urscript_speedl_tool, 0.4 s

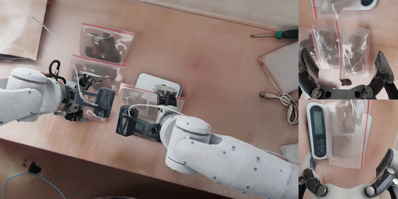R 20 958 281, -25 80 54, 21 -50 84, 126. L -150 959 312, 46 86 24, -24 38 -89, 115. Camera 1043, 0 95 31, 100 0 0

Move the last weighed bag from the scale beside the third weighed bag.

speedl(in_tool([-0.037, 0.021, -0.054, 0.12, 0.07, 0.06]), a=5) # right
rq_move(0) # right
speedl(in_tool([0.092, -0.030, -0.016, -0.06, 0.09, 0.02]), a=5) # left
rq_move(17) # left
